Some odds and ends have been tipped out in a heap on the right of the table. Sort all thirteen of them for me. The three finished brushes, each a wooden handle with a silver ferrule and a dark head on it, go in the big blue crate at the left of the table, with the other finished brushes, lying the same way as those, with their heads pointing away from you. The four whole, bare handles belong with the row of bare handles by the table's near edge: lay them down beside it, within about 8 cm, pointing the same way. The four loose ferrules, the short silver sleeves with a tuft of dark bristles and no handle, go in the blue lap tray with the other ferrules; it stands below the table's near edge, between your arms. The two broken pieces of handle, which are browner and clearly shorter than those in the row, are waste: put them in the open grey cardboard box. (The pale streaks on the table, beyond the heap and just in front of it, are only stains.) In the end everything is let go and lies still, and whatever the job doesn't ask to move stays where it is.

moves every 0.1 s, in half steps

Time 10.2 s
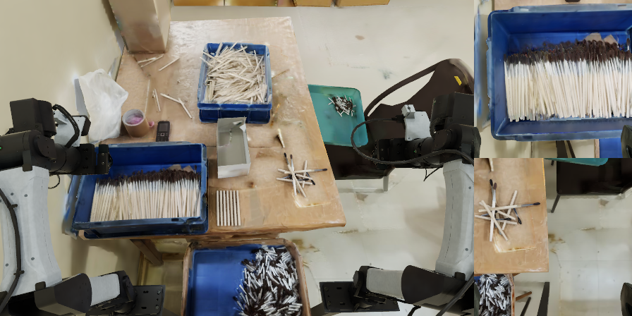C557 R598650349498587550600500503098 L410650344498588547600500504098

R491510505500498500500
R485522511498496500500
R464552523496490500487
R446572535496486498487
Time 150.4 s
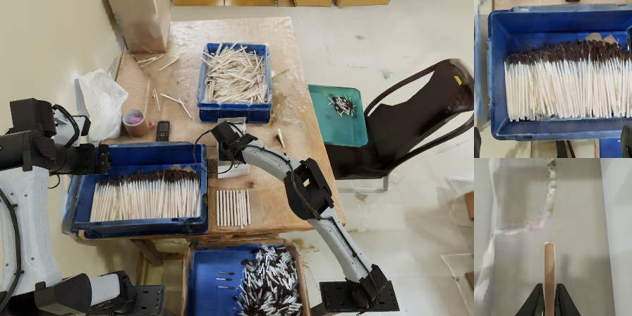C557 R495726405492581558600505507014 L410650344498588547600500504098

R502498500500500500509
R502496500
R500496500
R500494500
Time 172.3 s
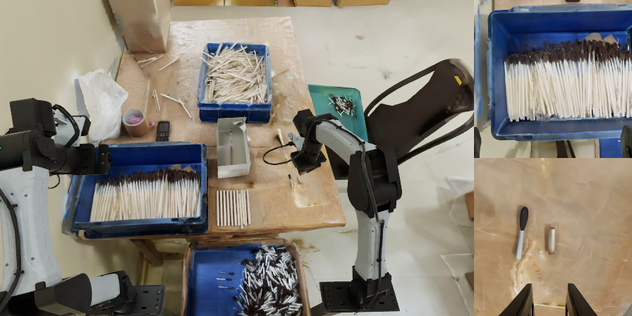C557 R559721377500600499594500533024 L410650344498588547600500504098

R497574510502494500500
R497572514
R497566512
R497562508
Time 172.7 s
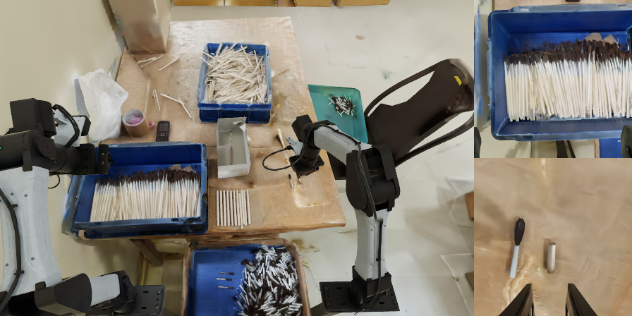C557 R558727378500600501594500535024 L410650344498588547600500504098

R500558504
R500556502
R500554500
R500554500
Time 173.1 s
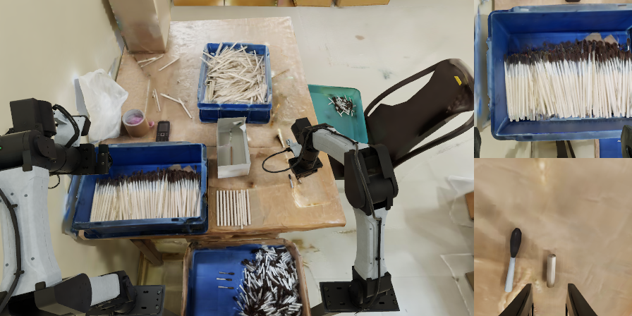C557 R558730379499600502594500535024 L410650344498588547600500504098

R500546500
R500542498
R500536496
R502536496
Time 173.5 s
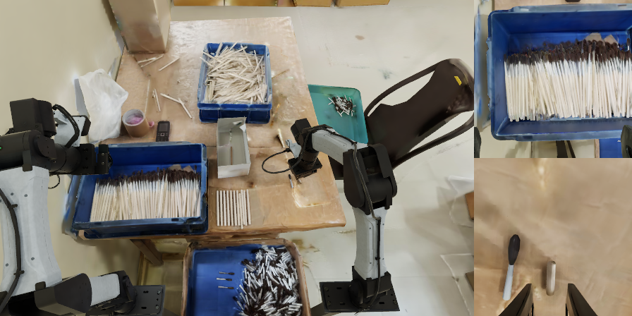C557 R558731379499600502594500535024 L410650344498588547600500504098

R503536494
R503534494
R503530494
R500518496
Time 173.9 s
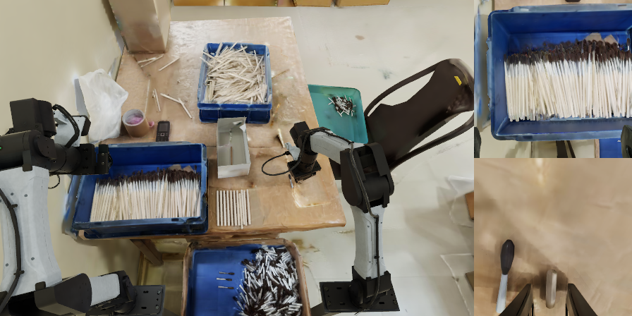C557 R558735378500600500594500535024 L410650344498588547600500504098

R500504500
hold
hold
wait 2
R500498500502500500495
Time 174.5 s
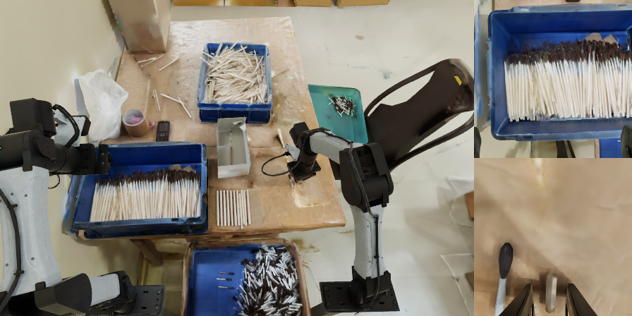C557 R558736378500600500594500535023 L410650344498588547600500504098

R500498500502500500495
R500498500502500500494
R500496502500500500494
R500498500500500500494
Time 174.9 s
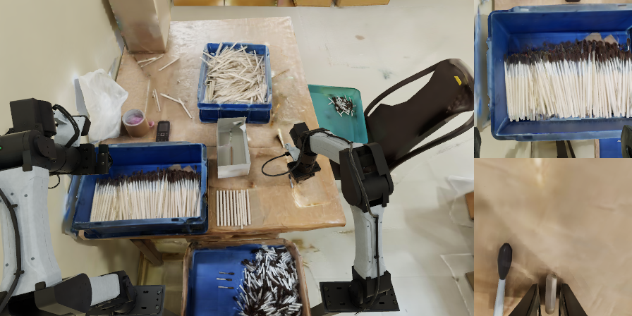C557 R558736378500600500594500535015 L410650344498588547600500504098

R500498500500500500494
R500498500500500500495
R500498500500500500495
R498498500500500500495
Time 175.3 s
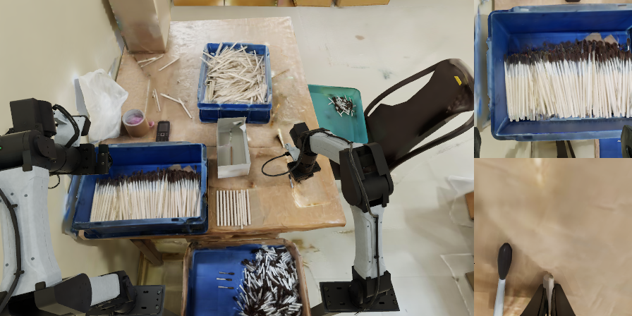C557 R558736378500600500594500535005 L410650344498588547600500504098

R500498500500500500495
R500488500
R500478500
R500450500
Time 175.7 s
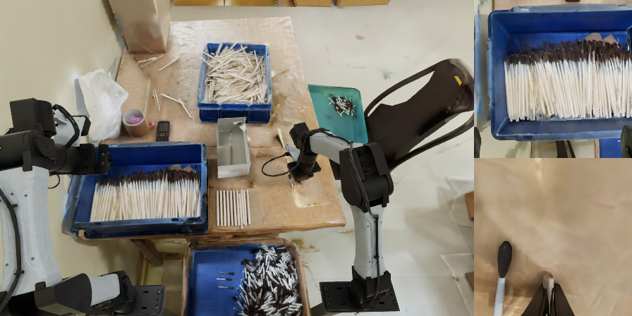C557 R559736378500600499594500535005 L410650344498588547600500504098

R498420502502500500507
R485388515
R471366525508500503500
R463394527
